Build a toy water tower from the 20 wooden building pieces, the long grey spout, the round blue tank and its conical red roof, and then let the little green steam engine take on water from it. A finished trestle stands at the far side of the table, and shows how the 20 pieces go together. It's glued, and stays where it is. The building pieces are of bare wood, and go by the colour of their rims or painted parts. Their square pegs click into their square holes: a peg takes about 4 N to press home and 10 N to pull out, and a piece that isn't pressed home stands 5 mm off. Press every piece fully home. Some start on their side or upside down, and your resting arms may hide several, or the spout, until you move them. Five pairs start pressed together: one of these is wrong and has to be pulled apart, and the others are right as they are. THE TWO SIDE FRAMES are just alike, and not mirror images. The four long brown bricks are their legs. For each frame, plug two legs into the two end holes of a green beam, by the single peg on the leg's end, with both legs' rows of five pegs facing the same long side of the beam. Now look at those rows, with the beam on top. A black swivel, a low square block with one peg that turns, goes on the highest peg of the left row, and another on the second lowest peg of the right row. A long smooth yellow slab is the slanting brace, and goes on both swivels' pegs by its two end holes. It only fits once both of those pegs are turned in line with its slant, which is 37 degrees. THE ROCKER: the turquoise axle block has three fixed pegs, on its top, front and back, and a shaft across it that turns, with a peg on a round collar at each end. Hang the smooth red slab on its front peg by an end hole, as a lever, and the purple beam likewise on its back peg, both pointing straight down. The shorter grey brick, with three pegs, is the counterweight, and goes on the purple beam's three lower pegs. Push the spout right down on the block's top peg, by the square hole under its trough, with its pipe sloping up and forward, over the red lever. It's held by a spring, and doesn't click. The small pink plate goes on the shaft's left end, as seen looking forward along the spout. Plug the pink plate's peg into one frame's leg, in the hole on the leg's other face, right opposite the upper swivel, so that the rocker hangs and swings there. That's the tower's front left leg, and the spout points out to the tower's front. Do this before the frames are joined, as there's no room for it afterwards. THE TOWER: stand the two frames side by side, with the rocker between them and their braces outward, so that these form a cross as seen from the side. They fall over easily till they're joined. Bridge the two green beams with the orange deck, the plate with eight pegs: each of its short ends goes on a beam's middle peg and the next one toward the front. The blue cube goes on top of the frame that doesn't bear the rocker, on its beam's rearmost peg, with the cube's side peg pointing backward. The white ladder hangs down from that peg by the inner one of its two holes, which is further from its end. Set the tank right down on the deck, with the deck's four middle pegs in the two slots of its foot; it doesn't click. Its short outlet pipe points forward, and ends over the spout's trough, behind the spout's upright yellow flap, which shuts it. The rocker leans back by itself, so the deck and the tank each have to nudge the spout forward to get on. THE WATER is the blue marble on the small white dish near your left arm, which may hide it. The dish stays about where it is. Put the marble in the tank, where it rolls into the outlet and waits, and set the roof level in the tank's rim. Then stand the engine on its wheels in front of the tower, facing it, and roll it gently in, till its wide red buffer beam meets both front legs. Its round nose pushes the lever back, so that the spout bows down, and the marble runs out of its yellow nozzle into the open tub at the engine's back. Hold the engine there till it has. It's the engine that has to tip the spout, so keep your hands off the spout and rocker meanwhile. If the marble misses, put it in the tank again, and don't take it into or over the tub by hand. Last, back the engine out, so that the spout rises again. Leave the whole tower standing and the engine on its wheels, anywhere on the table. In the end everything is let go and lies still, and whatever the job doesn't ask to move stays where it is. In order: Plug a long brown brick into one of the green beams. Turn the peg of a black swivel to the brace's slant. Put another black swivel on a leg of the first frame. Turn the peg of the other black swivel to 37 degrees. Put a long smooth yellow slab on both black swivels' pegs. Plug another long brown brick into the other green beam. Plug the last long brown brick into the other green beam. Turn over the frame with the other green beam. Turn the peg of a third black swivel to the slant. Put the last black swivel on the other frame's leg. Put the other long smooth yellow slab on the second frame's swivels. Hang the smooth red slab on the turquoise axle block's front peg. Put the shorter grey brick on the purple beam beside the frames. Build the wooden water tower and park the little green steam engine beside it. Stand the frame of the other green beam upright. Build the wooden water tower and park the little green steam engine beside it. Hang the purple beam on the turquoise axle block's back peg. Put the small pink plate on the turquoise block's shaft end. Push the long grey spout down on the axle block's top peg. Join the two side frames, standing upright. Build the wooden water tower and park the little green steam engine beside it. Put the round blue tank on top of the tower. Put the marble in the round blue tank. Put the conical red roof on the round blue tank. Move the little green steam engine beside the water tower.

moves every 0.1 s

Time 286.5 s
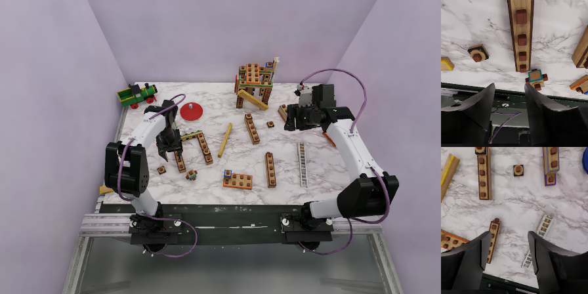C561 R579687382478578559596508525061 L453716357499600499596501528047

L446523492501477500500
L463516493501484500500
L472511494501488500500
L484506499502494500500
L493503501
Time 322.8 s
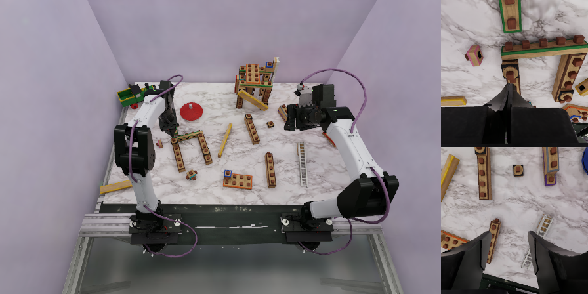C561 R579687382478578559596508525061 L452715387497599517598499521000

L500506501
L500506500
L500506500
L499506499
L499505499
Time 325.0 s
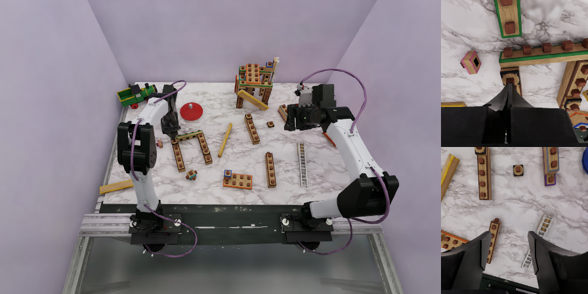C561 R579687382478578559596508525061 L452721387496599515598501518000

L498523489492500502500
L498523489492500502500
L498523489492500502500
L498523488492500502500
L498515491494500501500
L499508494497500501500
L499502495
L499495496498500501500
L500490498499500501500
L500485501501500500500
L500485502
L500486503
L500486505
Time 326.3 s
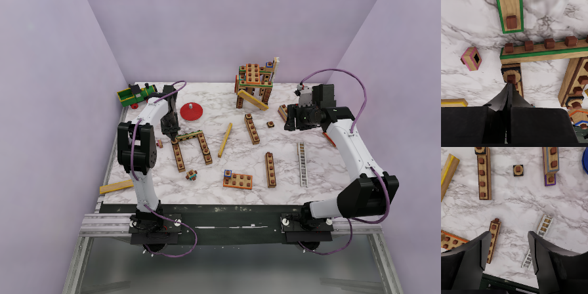C561 R579687382478578559596508525061 L452721385495599513598502518000

L501486506503500500500
L501486506503500500500
L501487506503500500500
L501489506
L500493503
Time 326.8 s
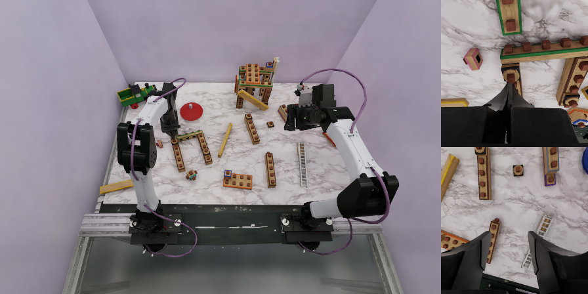C561 R579687382478578559596508525061 L452718387495599514598502518000

L500496500
L500497500
L500498500
L500498500
L500498501
L500498501
L500498501
L500498501
L500498501
L500498501
L500498501
hold
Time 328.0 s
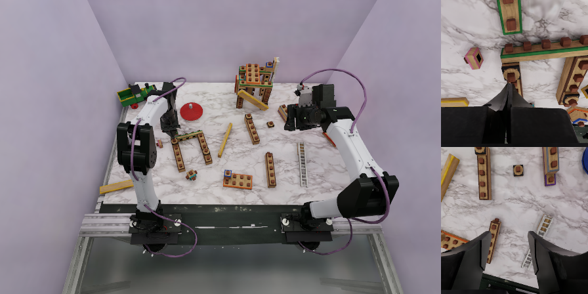C561 R579687382478578559596508525061 L452718387495599514598502518000

hold
hold
hold
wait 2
L502493492494496498514
L503485484488492496509
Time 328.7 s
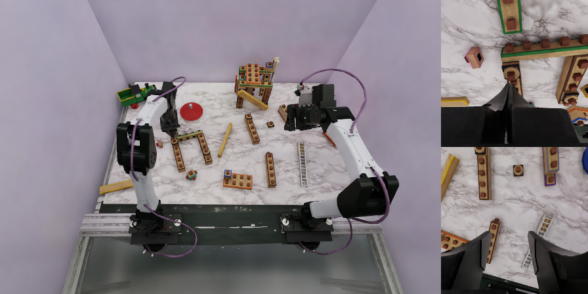C561 R579687382478578559596508525061 L452716387495599514598502518006

L502487491486489494540
L500499498483486493537
L499514496483489494530
L497523491484491496506
L499520485487494497500
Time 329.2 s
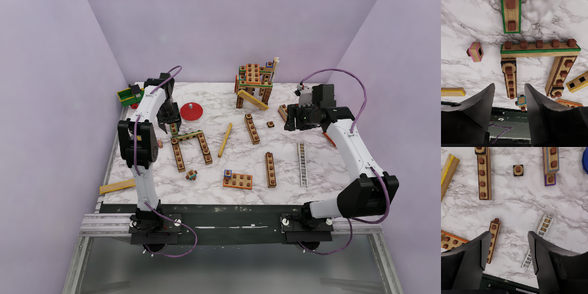C561 R579687382478578559596508525061 L452711390498600508596500527047

L501513488490496497500
L501513491492496498500
L501513492493497498500
L500512494494497498500
L500511496495498499500
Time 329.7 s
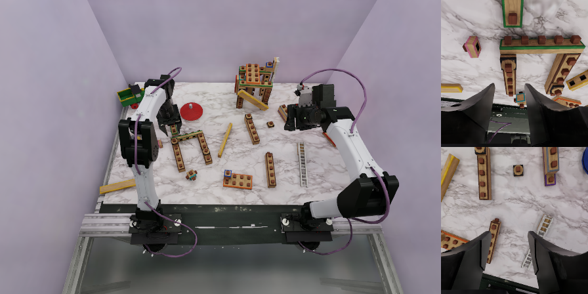C561 R579687382478578559596508525061 L453713388500600503596500530047

L499507496496499499500
L499504497
hold
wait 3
L500511502502500500500
L500522505
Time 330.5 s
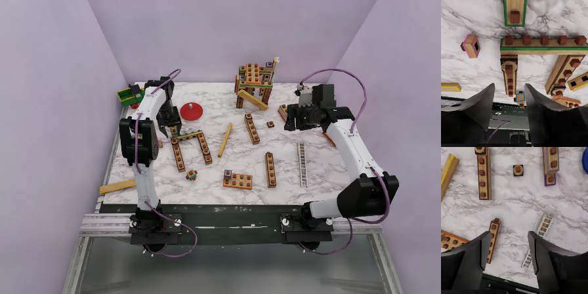C561 R579687382479578559596508525061 L453715386500600499595500531047

L499528502
L499526501501499500500
L499518502
L500510504
L500506505
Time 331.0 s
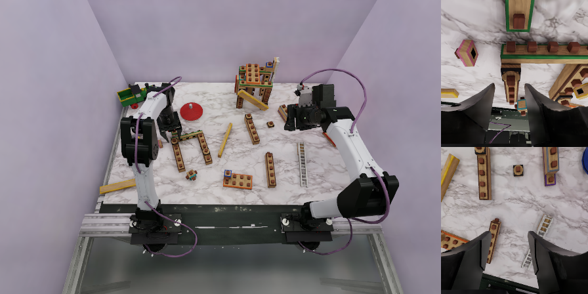C561 R579687382479578559596508525061 L452722385500600498595500531047

L500505504
L500505502
L500505502
L500504501
L500503501
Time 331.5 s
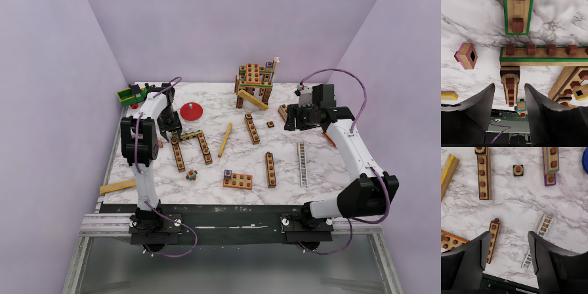C561 R579687382479578559596508525061 L452722386500600500595500531047

L500502500
L500502499
hold
L500501499500500500460
L500500500500500500460
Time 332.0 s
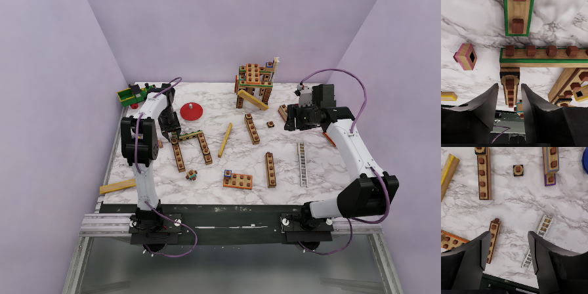C561 R579687382479578559596508525061 L452723386500600500595500531024

L500500500500500500465
L500499500500500501489
L500499500500500501489
L500499500500500501489
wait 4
L500502500500517501490
L499504500500534501490
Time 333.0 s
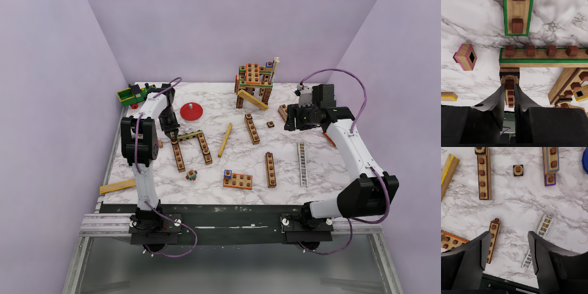C561 R579687382479578559596508525061 L453723386501600500596499528013

L500504501500542501490
L500504501500545501490
L500505502499541501490
L501505502499537501490
L501505501499530501490
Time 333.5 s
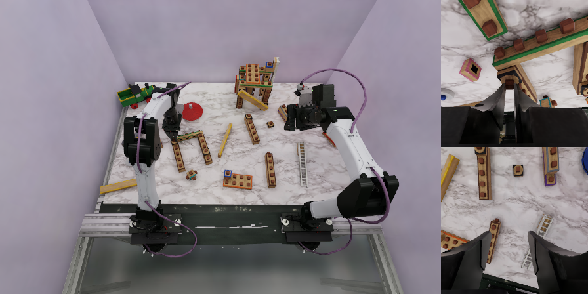C561 R579687382479578559596508525061 L453723386501600500599499485013

L501505500499525501490
L501505500499517501490
L500505500499512501490
L500504500499508501490
L500504500499506501490
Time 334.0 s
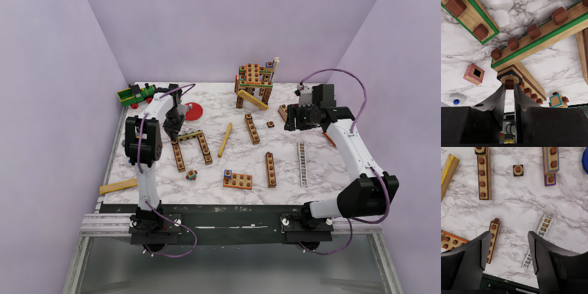C561 R579687382479578559596508525061 L453723386501600500596499472012

L500504499499505501490
L500504499499504501490
L499504499499504501490
L499504499
L499504499
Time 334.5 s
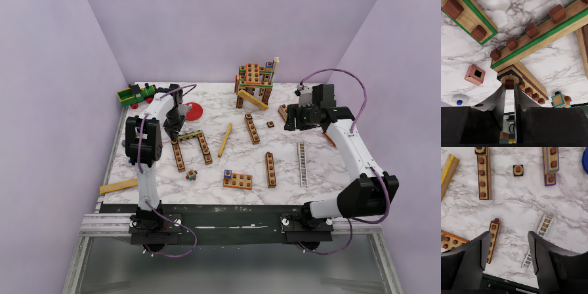C561 R579687382479578559596508525061 L454723386501600500595499468012

L499504499
L499504499499500500536
L499504499499500500536
L499504499499500500532
hold
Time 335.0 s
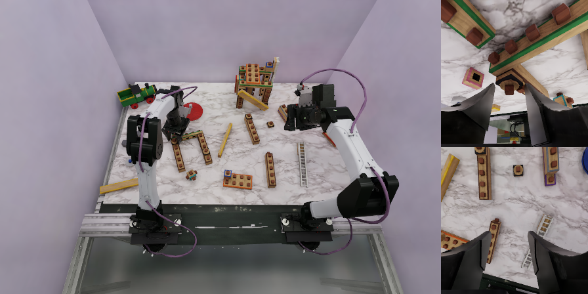C561 R579687382479578559596508525061 L453726385500600497594499467047

L500494502
L501493502
L501493502
L501493502
L500493502
L500494502
L501494502
L501494502
L501494502
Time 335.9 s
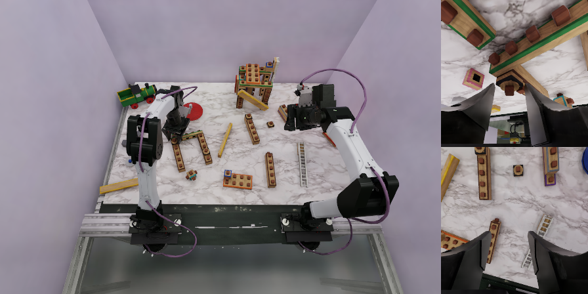C561 R579687382479578559596508525061 L453726385500600498594499467047

L500494502
L500496501
L500498501
hold
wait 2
L499488499499496501500
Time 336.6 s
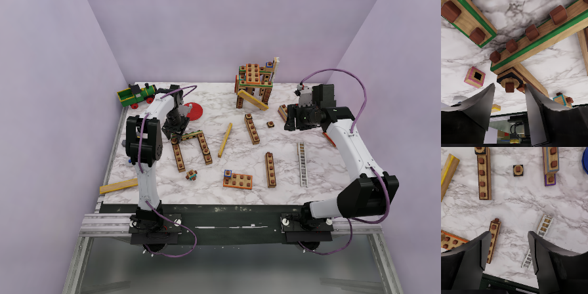C561 R579687382479578559596508525061 L453724386501600500594499467047

L498476497499492502500
L490467491502478505500
L481465483505466507500
L467469461507450510505
L455477443508438512505
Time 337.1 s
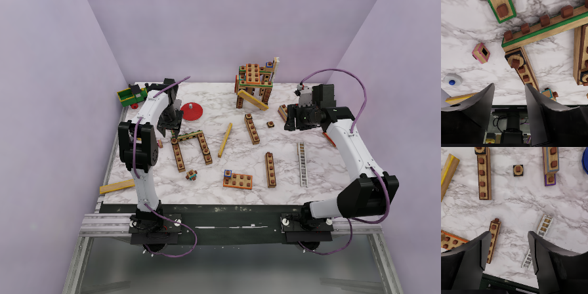C561 R579687382479578559596508525061 L449712381494600506600506498050

L448493434509431512507
L447503440512429513500
L443515450515429514506
L437523459517429514500
L428530462518430515507
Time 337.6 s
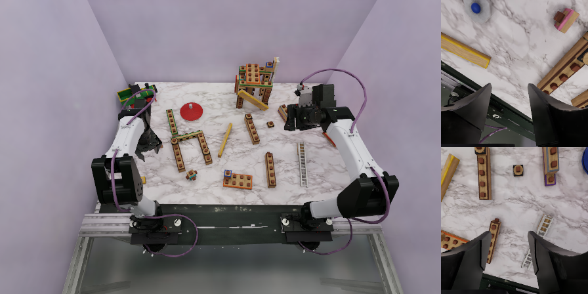C561 R579687382479578559596508525061 L429711356474596507566513574058

L422532463518431516505
L426532460515437517506
L432530458512442516500
L447526463509454514500
L458522466507463512500
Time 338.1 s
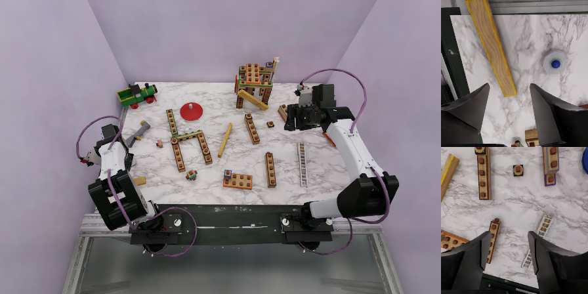C561 R579687382479578559596508525061 L405720340458591495496504600064

L472517474504474510500
L479515477502480508500
L487512484499487505500
L491510489498492503500
L495509492497496502500
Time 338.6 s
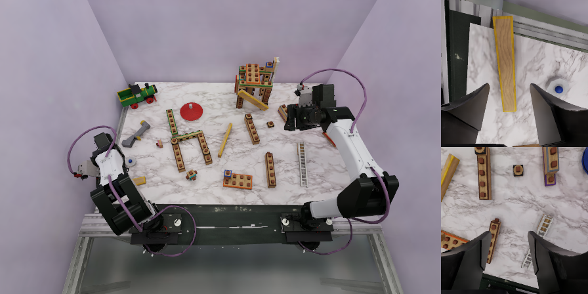C561 R579687382479578559596508525061 L399722335454588491477498597064

L496509492496497502500
L497509492496498502500
L497509491496498502500
L498509492496498501500
L498507494497499500500
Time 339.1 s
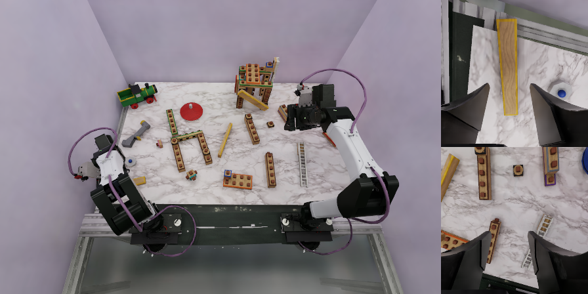C561 R579687382479578559596508525061 L399724333452587489476499597064

L498504497
L500503499
L501502499
hold
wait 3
L499511504501500501500
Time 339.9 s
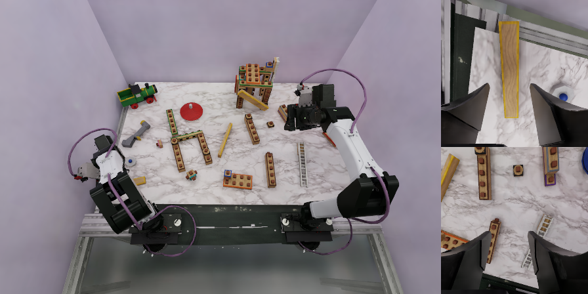C561 R579687382479578559596508525061 L398725333452587488475500597064

L497522507502499501500
L498528504501499500500
L499526502500499500500
L498513504
L497504506503499502500
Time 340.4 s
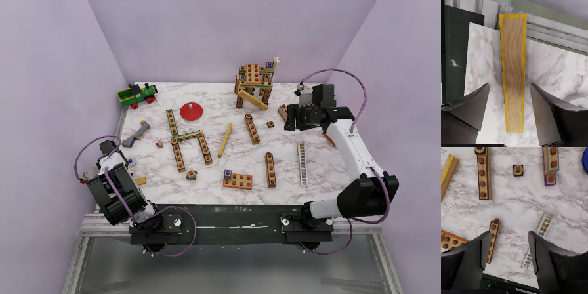C561 R579687382479578559596508525061 L399734332454588485475503597064

L497499506503499502500
L498498505503499502500
L499499503
L499499503
L500499502
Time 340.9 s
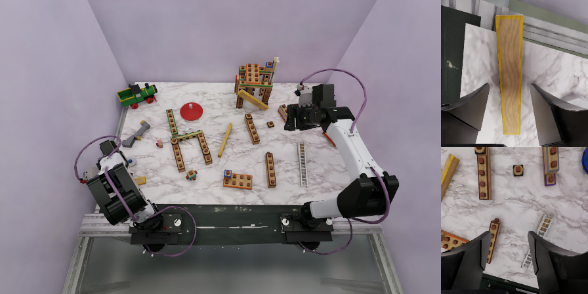C561 R579687382479578559596508525061 L398734333453587486474501596064

L500498502
L500498501
hold
hold
hold
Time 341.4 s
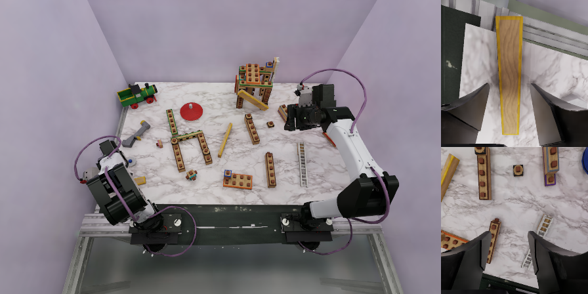C561 R579687382479578559596508525061 L398734333453587486473500596064

L500499500500501500460
L500499500500501500460
L500499500500501500460
L500500500499501500470
L500500500499500500470
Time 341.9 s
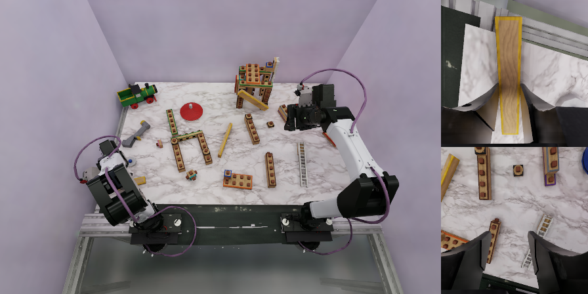C561 R579687382479578559596508525061 L398734333452587487473500596031

L500500500499500499470
hold
hold
hold
hold
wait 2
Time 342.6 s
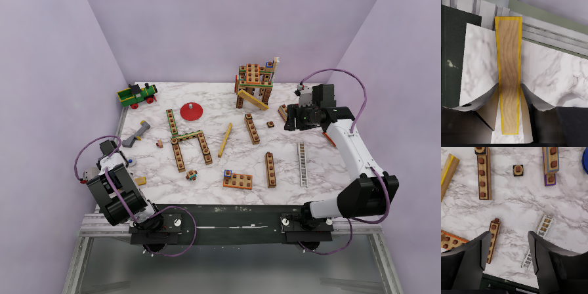C561 R579687382479578559596508525061 L398734333453587486473501596031

hold
L499499502
L506493498499501499490
L513487494497502497490
L519479498496509495490
L522472505496515494490
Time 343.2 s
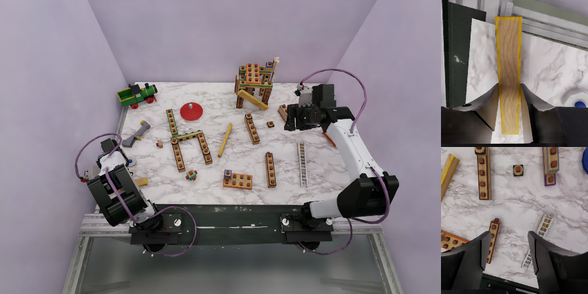C561 R579687382479578559596508525061 L401731332455588484477505597031

L527469514495526490490
L533470520492535486490
L541471523490545483490
L546470524488552481490
L550471521486556480490
